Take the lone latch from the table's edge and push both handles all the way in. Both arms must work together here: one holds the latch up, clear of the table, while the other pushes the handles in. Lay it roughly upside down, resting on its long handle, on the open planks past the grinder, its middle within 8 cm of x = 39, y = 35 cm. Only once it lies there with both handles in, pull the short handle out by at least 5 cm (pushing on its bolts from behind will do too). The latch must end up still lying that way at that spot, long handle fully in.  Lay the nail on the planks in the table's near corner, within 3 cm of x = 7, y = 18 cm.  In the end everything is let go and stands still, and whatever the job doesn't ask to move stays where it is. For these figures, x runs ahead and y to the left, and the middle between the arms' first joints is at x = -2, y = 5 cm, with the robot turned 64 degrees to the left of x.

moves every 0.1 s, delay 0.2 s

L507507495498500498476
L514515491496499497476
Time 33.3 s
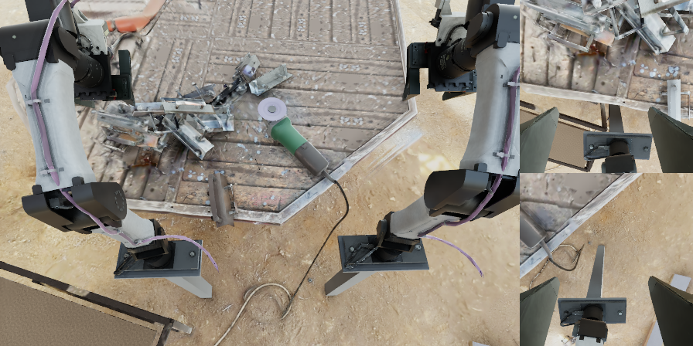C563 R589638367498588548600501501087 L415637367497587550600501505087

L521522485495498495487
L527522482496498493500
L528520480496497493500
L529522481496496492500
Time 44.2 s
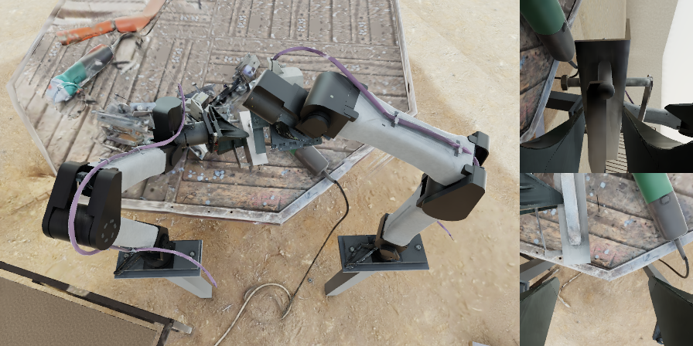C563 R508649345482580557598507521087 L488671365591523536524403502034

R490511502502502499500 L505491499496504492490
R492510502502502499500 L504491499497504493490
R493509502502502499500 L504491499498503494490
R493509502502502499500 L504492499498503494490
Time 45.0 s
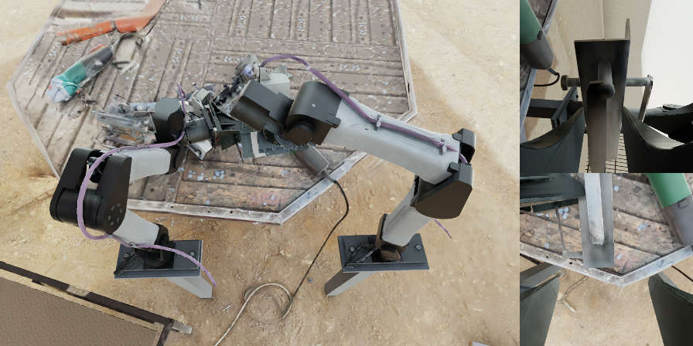C563 R501652345480578559597510521087 L490668368593510536511401501034

R499504502502502499500 L503493497500503497490
R499504502502502499500 L503493497500503498490
R499504502502502499500 L503495497500503498490
R499504502502502499500 L502495498500503499490
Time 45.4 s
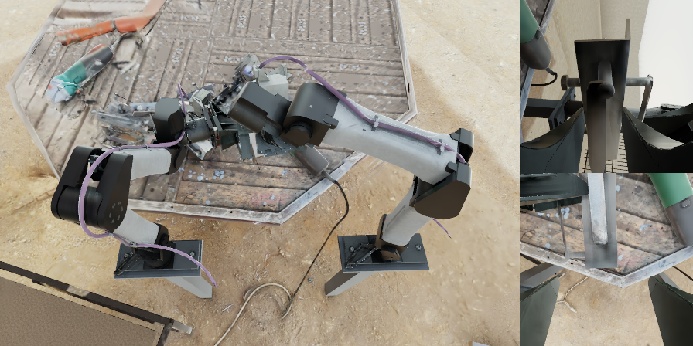C563 R500653345480578559597510521087 L490667368593509535509400502034

R500503502 L502496499
R500502502 L501496500
L501496502
L501496502
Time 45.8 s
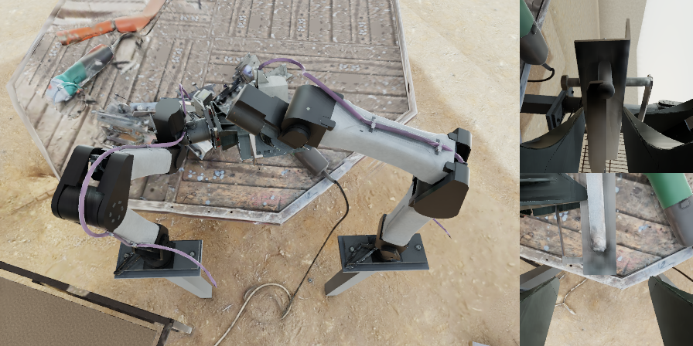C563 R500654345481578560598509520087 L490667367594509533508400503034

L501497503
L501496503
L500496503
L500497502
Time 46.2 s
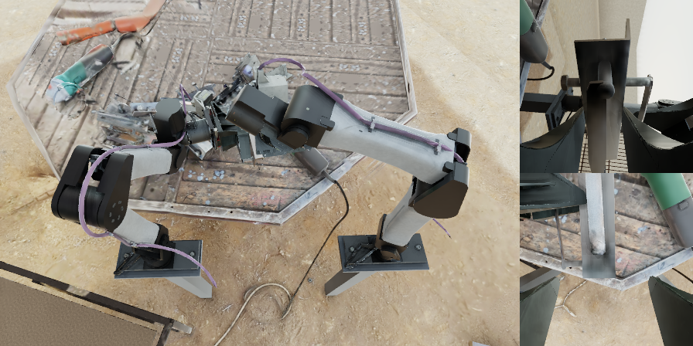C563 R500654345481577561598508519087 L491667367594509532508400503034

hold
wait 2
R498503502
R496506505
R493512510
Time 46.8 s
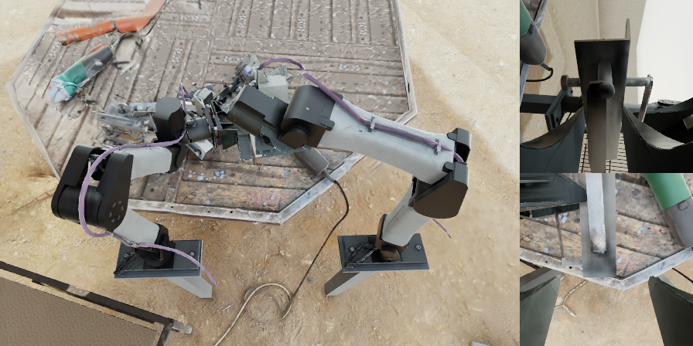C563 R500654345481577561598509519087 L491666367594508532508400502034

R492517514
R492518514
R495517515499498498500
R496514513
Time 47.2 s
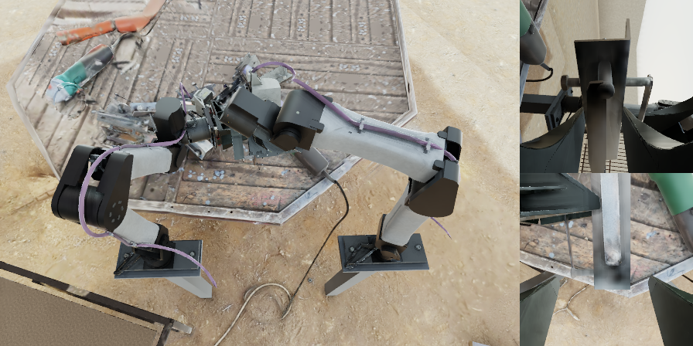C563 R496658347480576562598510520087 L491666367594508532508400502034

R497511510
R498511509
R498511510
R499512511
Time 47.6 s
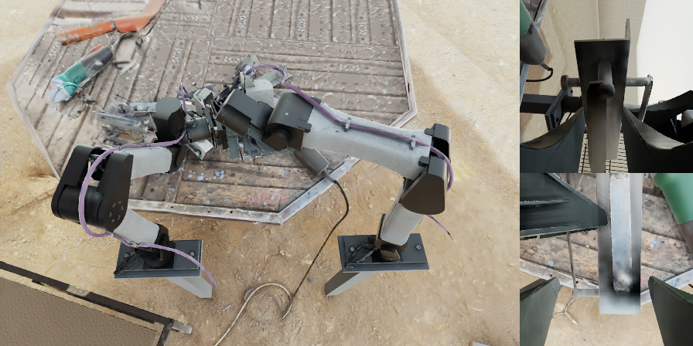C563 R493662351480576562597509520087 L491666367594508532508400502034

R500512511
R502508507
R503507507
R503506508
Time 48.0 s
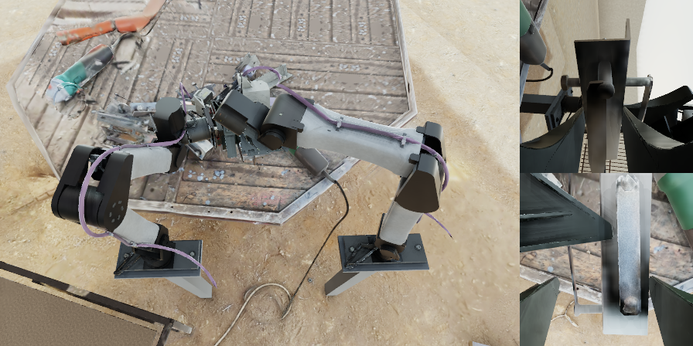C563 R492665353480576562597509520087 L491666367594508532508400502034

R504507508
R506507507
R508506506
R510504506
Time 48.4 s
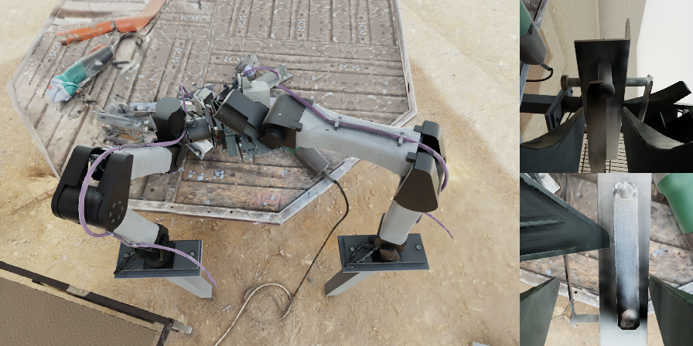C563 R492667355480576562597509521087 L491666367594508532508400502034

R509501505
R506496503
R504493502
R504492503
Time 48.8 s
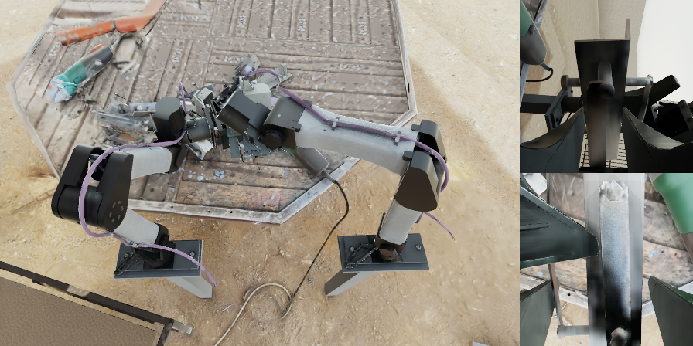C563 R493671356482577561598507520087 L491666367594508533508400502034

R504492503
R504492502
R504492502
R504492502
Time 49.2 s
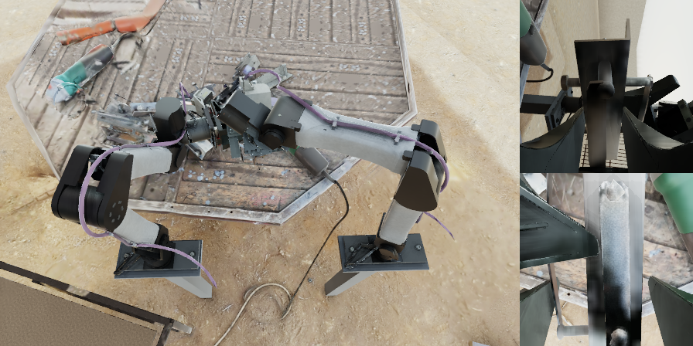C563 R493671356481578560598507521087 L491666367594508533508400502034

R503493501
R502495501
R501498501
hold
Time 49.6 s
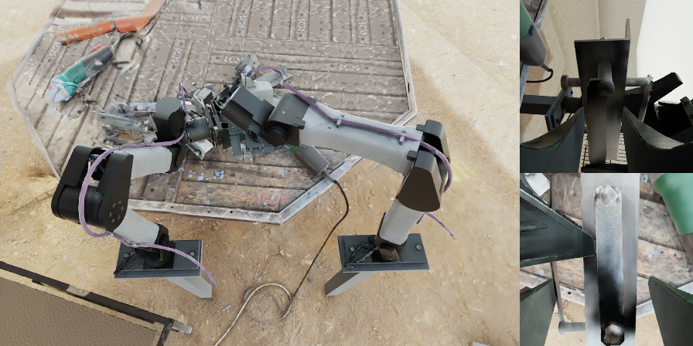C563 R494669357480577560597509522087 L491666367594508533508400502034

hold
hold
R500501500500501500460
R500501500500501500460
R500501500500501500470
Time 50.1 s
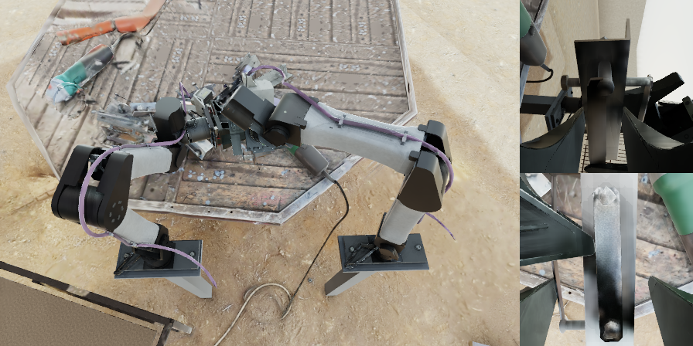C563 R494669357479577560597509522079 L491666367594508533508400502034

R500501500500501500492
R499501500500500500495
R499500500500500500495
R499500500500500500495
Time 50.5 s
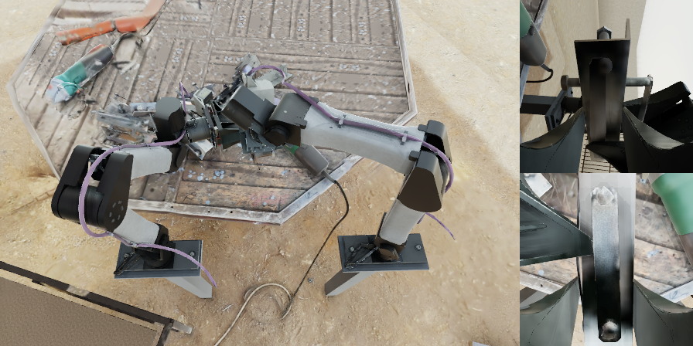C563 R494669357480577560597509521046 L491666367594508533508400502034

R499500500500500500505
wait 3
R499500500500500500540
R499500500500500500540
R499500500500500500527
hold
hold
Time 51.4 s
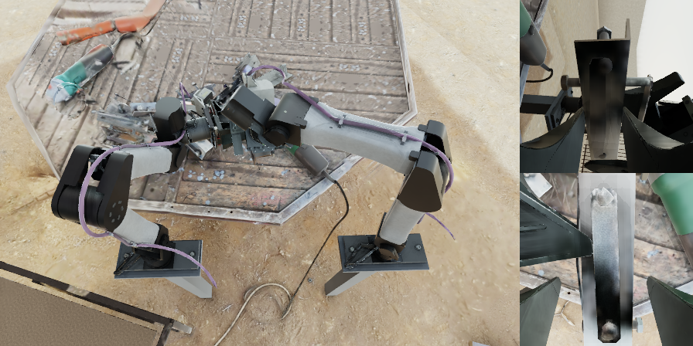C563 R494669357480577560597509521085 L491666367594508533508400502034

hold
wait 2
R503489498499500503500
R507477495498499505500
R510468494497498511500
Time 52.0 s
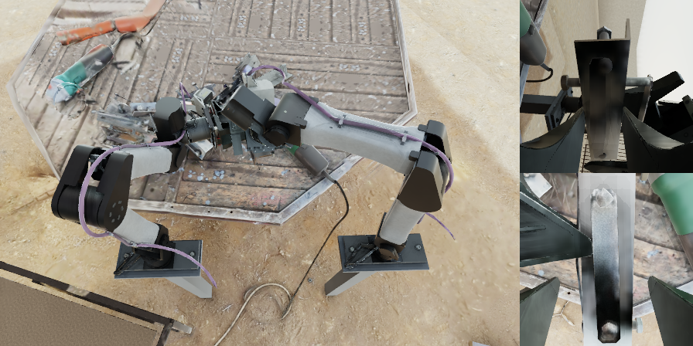C563 R495669357480577560597508521087 L491666367594508533508400502034

R511460494496497517500
R514461494494496522500
R515469492492493524500
R517484491490491524500
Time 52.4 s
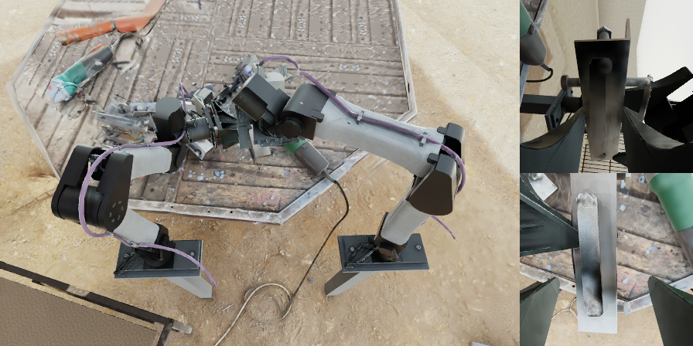C563 R498660357474577559596518520087 L491666367594508533508400502034

R517495489489489523500
R515502488488487523500
R514505488488486523500
R510508487488486524500
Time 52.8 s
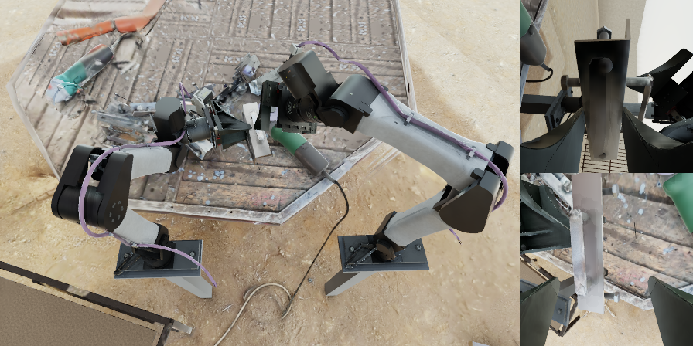C563 R505653359453570554588544518087 L491666367594508533508400502034

R506510486489485525500
R502512485489484526500
R500513484489485526500
R498515483488485527500
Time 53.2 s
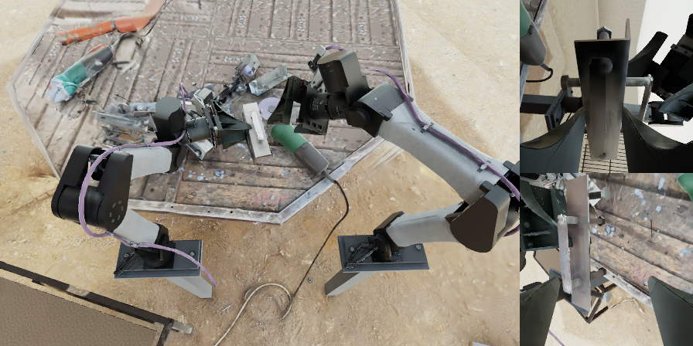C563 R511656362435561546573566517087 L491666367594508533508400502034

R497515483488486527500
R497515483487486527500
R497516483486486526500
R495519484483486525500
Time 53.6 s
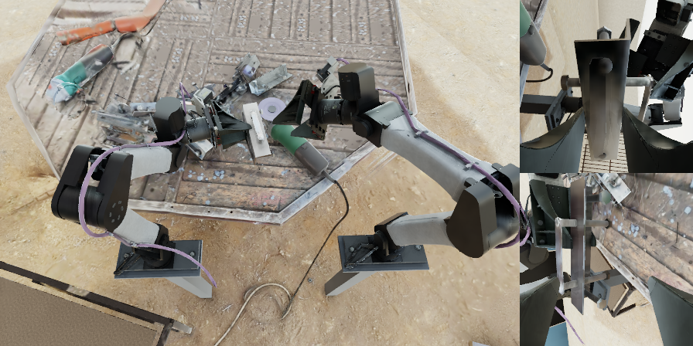C563 R511660364418542538552584518087 L491666367594508533508400502034

R494521484481486524500
R489516484480486524500
R485512484479487524500
R480509484478488520500
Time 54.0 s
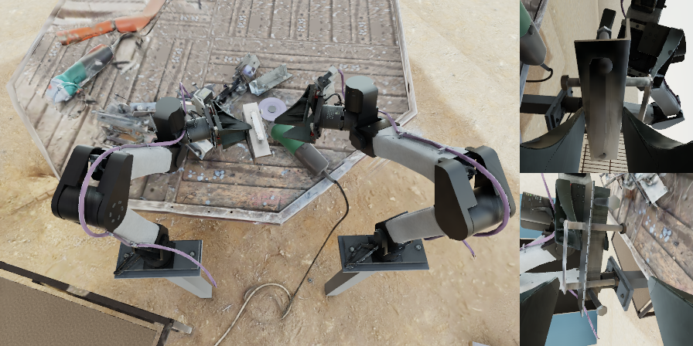C563 R509663366406518529524595518087 L491666367594508533508400502034

R478509485477489516500
R479507485480490511500
R483506487483492507500
R485503490488494504500
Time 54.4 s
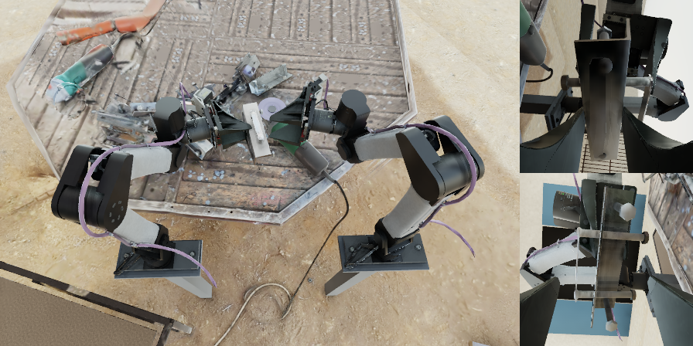C563 R503663366402497520499600510087 L491666367594508533508400502034

R486501492493495503500
R487499495496497502500
R489498498498498502500
R489497498
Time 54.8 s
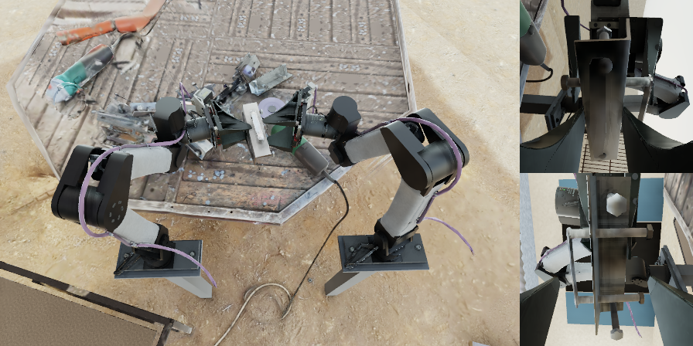C563 R499664363401495516495600498087 L491666367594508533508400502034

R489498498499498502500
R489498497500498502500
R492500498
R495501497
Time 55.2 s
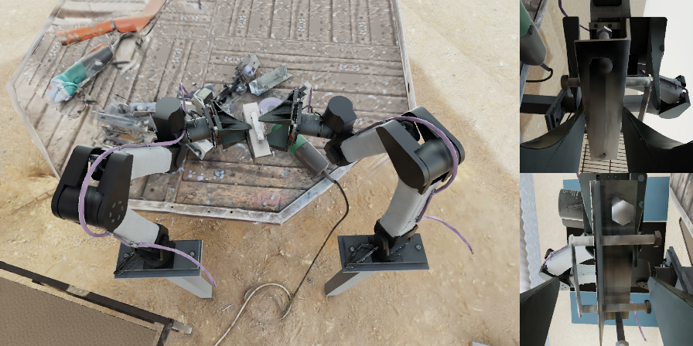C563 R496662364401493516492600496087 L491666367594508533508400502034

R497501497
R497501496
R497501496
R497501496
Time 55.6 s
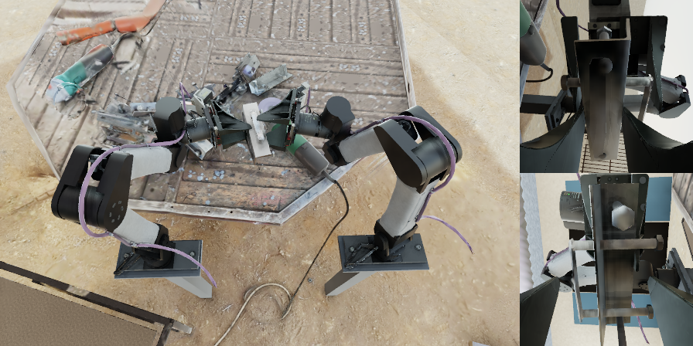C563 R495662364402492516492600495087 L491666367594508533508400502034

R497501496
R498501497
R499501498
hold
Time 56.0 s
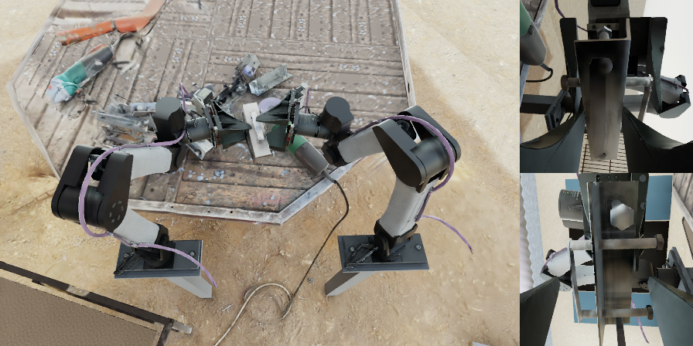C563 R494662363401492515491600495087 L491666367594508533508400502034

hold
hold
R499497499500499500460
R499494499500499500460
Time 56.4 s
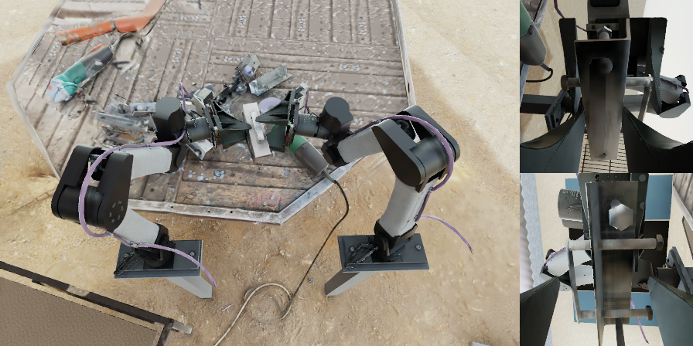C563 R494662363401492515491600495087 L491666367594508533508400502034

R499495499500500500460
R500496498500500500460
R500496498500500500461
R500496498500500500481
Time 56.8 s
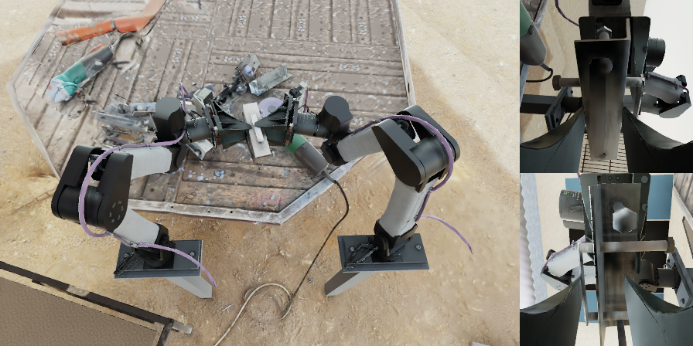C563 R494662364401492515491600495030 L491666367594508533508400502034

R500497498
R500497498
R500497497
R500497497
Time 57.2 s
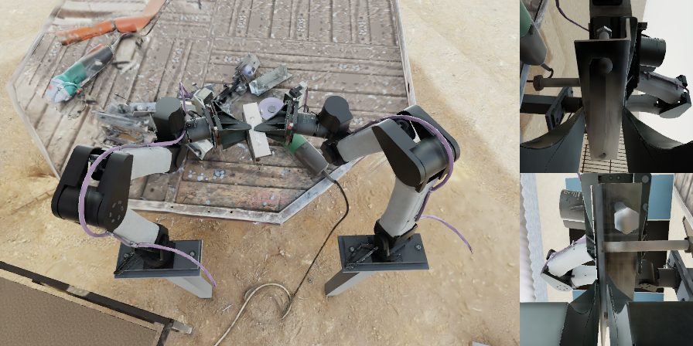C563 R494662364401492515491600495005 L491666367594508533508400502034

R500497498
R501498498
R500498498
R501499498
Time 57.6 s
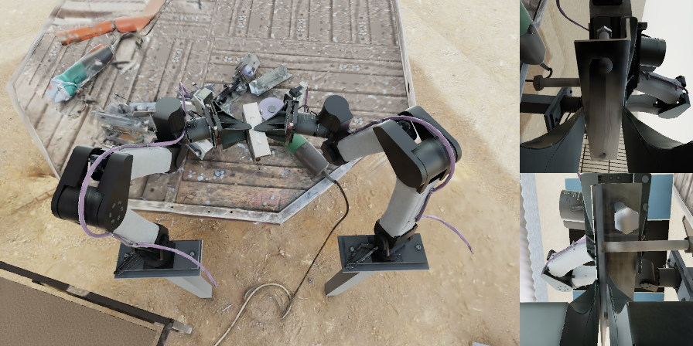C563 R494661364401493515492600495005 L491666367594508533508400503034

R501499499
R500499499
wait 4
L500501501501500500524
L500501501501500500524
L500502501500500500521
R502498502 L500504500
R502497503 L500503500
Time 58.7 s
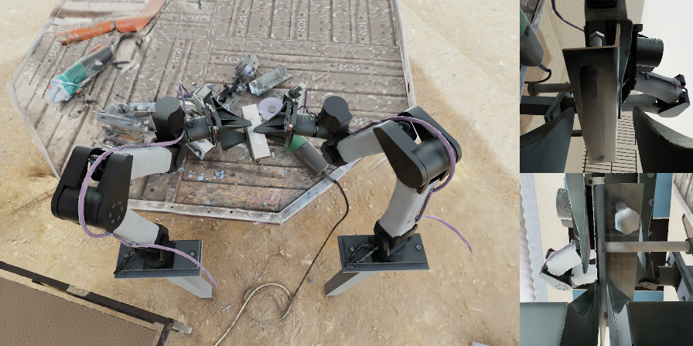C563 R493662362401493514492600495005 L491665367594507533507400501057

R502497503 L500503500
R502497503 L500503500
R502497503 L493503498
R501497502 L485502496
R504496504502500497496 L476503492498499505500
R508495507502500493496 L470504489499499510500
R515489512506500487496 L480504492503499516500
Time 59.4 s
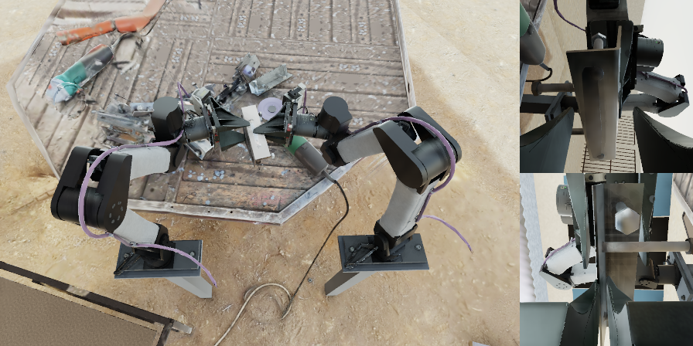C563 R493662362401494513493600494005 L488666367594509533508400504057

R519481517511499483496 L492503499508500520500
R521473518517497482496 L501500509512499522500
R521470517522495483496 L504501514514497524500
R521473516523493482496 L507505514512497526500
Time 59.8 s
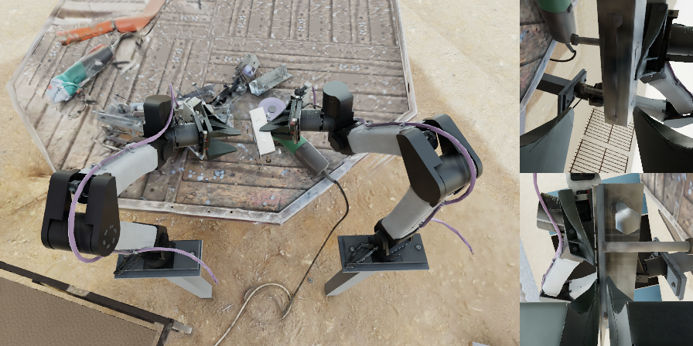C563 R498665366403517516514597482005 L482671363590530531525405518057

R521476517521493481496 L506507516509496527500
R521478520521493481496 L505507518508495527500
R522480524521493481496 L504511519506494528500
R522487526518494480496 L504515518504493528500
